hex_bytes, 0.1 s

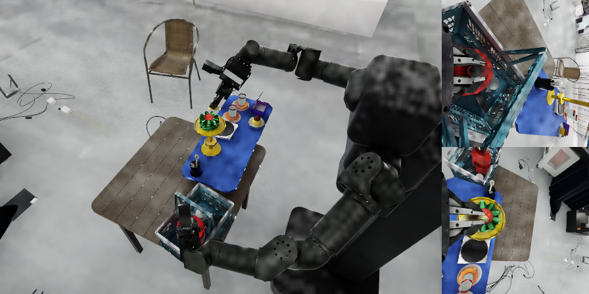R -36 770 924, -51 86 0, 20 12 97, 11. L -137 1035 485, -10 69 72, 99 0 14, 26. Camera 1192, 0 75 66, 100 0 0

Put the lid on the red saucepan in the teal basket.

800800800800800800FFF7E480182A800800800FFF
